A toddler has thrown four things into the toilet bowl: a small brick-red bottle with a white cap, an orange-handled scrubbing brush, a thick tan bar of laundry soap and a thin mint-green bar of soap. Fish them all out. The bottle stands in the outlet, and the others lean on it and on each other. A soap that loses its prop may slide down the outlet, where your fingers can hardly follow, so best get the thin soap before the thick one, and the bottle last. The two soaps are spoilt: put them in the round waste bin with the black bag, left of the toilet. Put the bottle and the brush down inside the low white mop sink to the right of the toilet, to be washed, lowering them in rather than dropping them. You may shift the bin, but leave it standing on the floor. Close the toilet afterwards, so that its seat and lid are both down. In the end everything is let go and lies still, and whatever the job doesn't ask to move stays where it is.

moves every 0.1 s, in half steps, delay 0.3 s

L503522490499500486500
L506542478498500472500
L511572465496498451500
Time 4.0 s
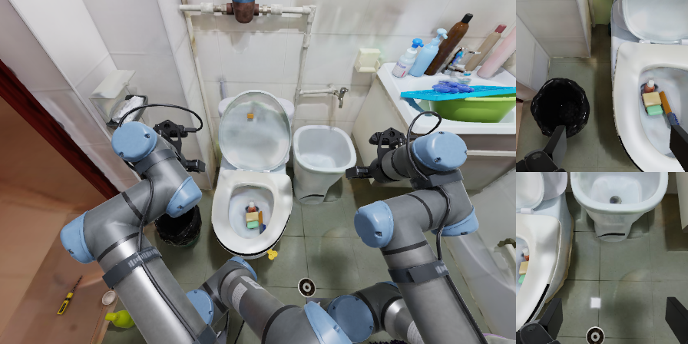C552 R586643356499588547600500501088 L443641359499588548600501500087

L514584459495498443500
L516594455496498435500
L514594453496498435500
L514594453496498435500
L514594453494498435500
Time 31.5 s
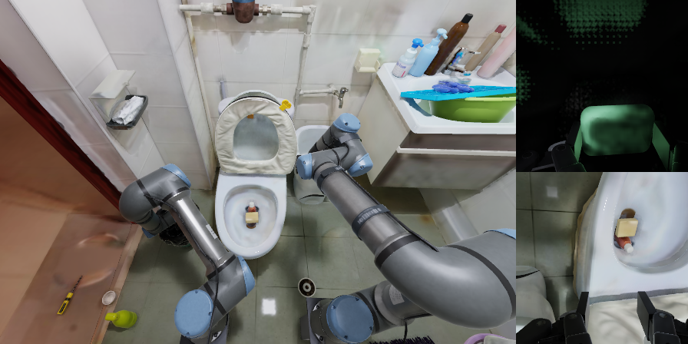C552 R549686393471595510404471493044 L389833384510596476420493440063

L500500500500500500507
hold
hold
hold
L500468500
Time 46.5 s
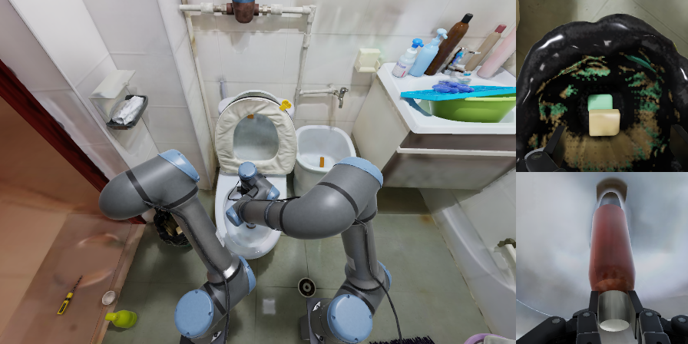C552 R494744401503597524400503500027 L390766383510596476420493440087

R521358484 L502406504
R521358484 L502452502
R523360484 L500478502
R519384486
R515408489
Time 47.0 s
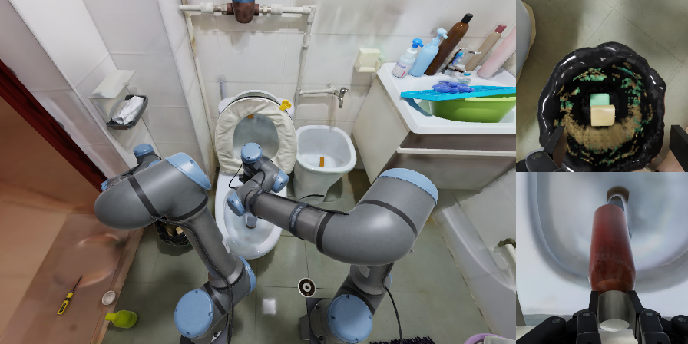C552 R498713396504597524400504500027 L390739384510597476420493440087

R508452495
R504476498
R500496500
hold
hold
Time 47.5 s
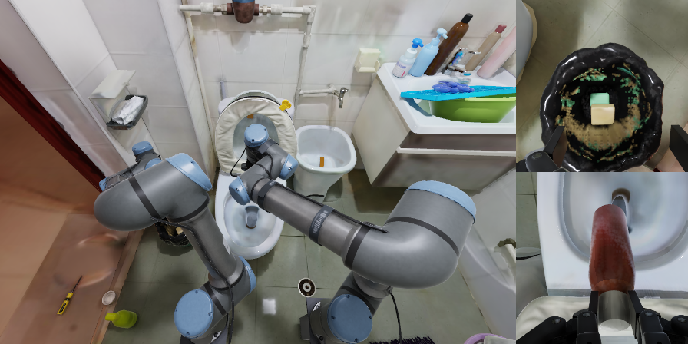C552 R502692393503597524400503500027 L390738384510597476421493440087

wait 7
R534496507
R565492512
R615488518
R633486519
R651484521
R647484521
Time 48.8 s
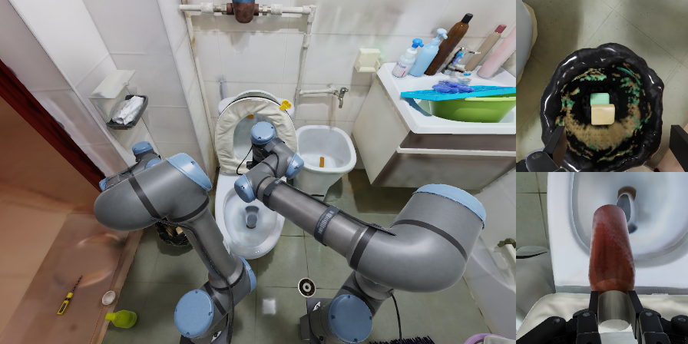C552 R509691394503597524400503500027 L390738384510597476421493440087

R647484521
R647484523
R648484527502498500490
R646484533
R638484552504490502490 L508468499508514497500
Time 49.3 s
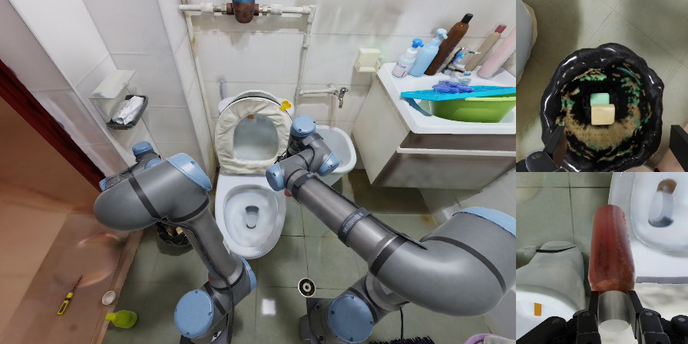C552 R541686399503597524400503500027 L390738384510597476421493440087

R631486567506484503490 L514438495515526493500
R615490592510472505490 L525394492525544488500
R603492605512468505490 L529374488529552486500
R580496625513460507490 L533358489533558485500
R565498634515456507490 L533358487533558487500
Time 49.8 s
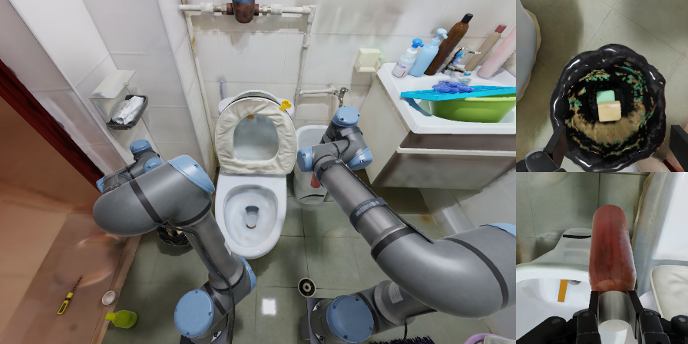C552 R573683410500596527400502493027 L392731384510598481414499448087

R544500644517452510490 L535360489533558485500
R534502645517450510490 L535358491533558487500
R526510647517450508490 L538362499533558485500
R524514647517450508490 L542364504533558487500
R518542638515456507490 L551370518533558485500
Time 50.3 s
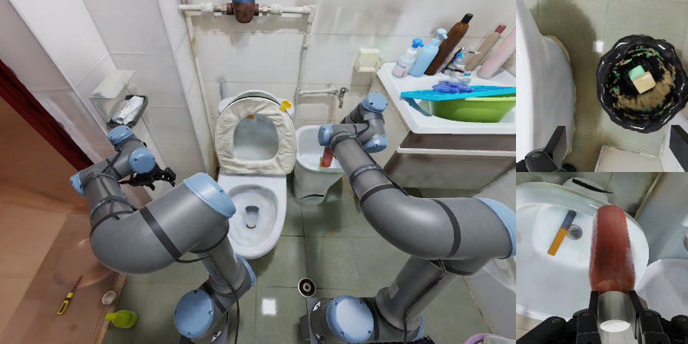C552 R588681439483592536408499461027 L400700381518598500402518493087

R513566628511462507490 L556376527533558487500
R503604601508476505490 L566382546533558485500
R499622582506484503490 L574386554533558487500
R491642557 L582398571531556487500
R490642551 L586408580531554487500
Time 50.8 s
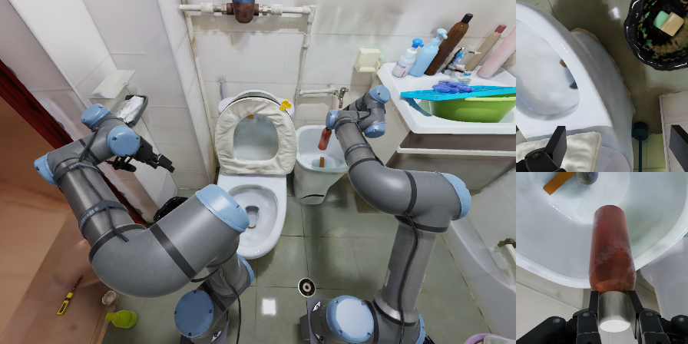C552 R592689471465586538427501431027 L411670385533594514413524543087

R489648539 L590420594529552486500
R489648537 L592428598527548486500
R491646531 L594436602525548488500
R492642527 L594436602525546488500
R496612518 L593438604527546488500
